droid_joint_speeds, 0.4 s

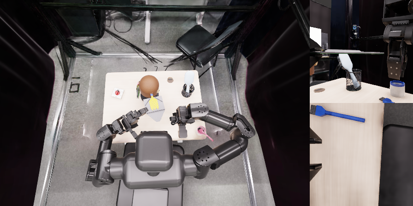R joints -58 -65 70 -134 17 -27 84, 285 -161 144, 6 10 -99, -6 99 10, 31. L joints 19 23 -1 -125 -54 -43 -20, 358 37 200, 51 -86 1, 1 0 -100, 2. Camera 25 1 1270, 33 -2 -94, -4 -100 1

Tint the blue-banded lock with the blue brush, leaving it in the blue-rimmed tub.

[0.99, -0.06, -0.78, -0.15, 0.41, 0.06, 0.03, 0.71, 0.00, 0.00, 0.00, 0.00, 0.00, 0.00, 0.00, 1.00]
